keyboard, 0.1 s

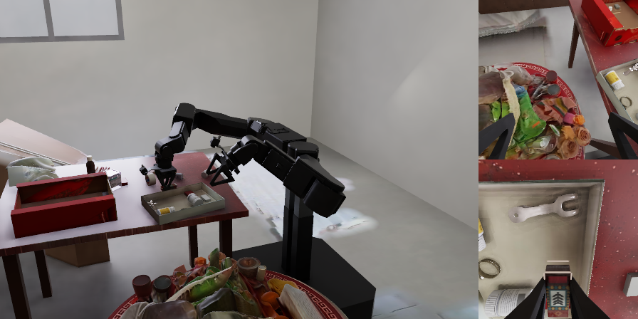R -308 712 1617, -2 100 1, -50 -2 86, 23. L -94 547 1322, -78 61 -15, -19 0 98, 99. Base. Camera 803, 0 34 94, 100 0 0

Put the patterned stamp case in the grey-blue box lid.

R> d1 f8 s8 x23
